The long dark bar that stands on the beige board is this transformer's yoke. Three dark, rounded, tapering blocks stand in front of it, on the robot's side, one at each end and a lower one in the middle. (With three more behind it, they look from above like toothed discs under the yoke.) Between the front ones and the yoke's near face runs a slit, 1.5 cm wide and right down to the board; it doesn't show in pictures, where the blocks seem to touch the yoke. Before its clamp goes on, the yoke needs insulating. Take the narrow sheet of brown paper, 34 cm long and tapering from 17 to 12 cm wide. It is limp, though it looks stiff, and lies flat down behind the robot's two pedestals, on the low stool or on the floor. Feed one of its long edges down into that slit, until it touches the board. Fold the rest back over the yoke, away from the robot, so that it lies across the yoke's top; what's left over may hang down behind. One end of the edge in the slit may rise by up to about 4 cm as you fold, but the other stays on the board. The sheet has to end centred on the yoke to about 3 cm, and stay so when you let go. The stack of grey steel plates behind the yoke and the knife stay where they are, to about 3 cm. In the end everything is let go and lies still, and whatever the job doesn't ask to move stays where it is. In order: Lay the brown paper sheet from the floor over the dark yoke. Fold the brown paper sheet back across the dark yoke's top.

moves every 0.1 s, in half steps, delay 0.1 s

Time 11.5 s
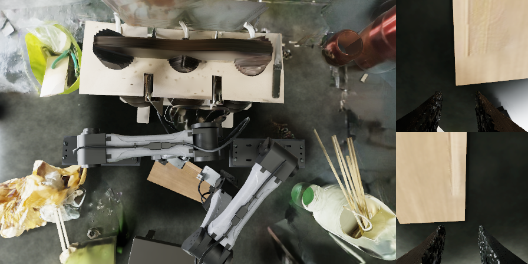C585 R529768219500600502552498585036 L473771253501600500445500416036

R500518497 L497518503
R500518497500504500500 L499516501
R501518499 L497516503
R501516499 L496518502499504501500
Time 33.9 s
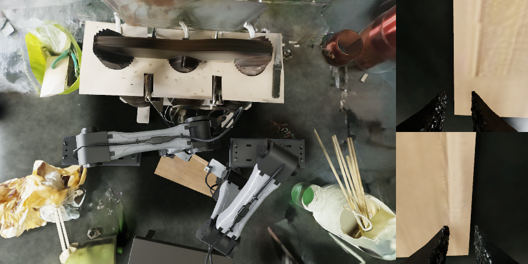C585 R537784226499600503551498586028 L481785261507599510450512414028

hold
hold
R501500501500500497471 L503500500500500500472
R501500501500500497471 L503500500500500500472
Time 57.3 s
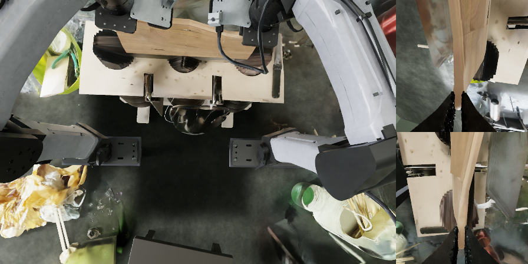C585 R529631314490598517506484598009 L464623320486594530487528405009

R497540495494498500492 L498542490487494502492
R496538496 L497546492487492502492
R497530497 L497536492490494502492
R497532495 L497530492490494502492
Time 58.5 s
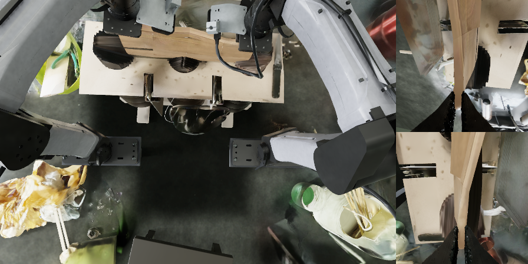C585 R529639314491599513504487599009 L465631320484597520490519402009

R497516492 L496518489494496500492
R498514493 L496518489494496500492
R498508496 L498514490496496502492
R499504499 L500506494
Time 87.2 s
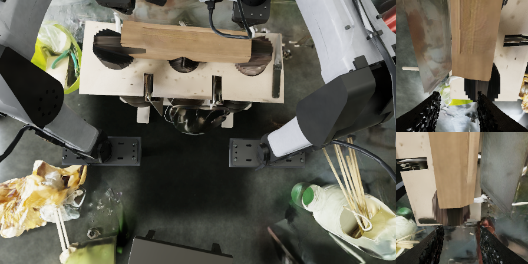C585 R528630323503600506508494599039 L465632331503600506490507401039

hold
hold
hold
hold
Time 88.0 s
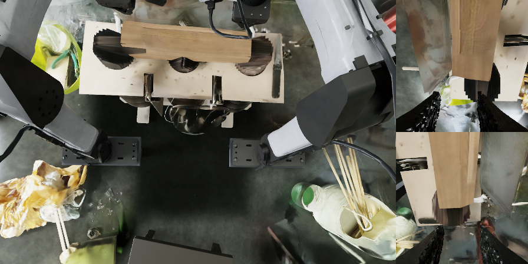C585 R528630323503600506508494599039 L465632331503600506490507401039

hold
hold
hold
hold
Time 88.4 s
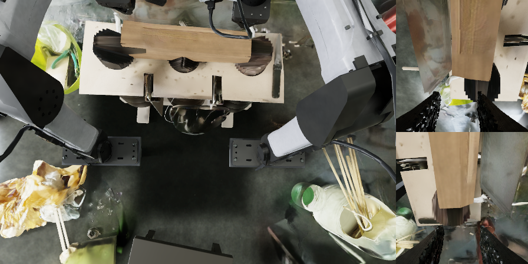C585 R528630323503600506508494599039 L465632331503600506490507401039

done
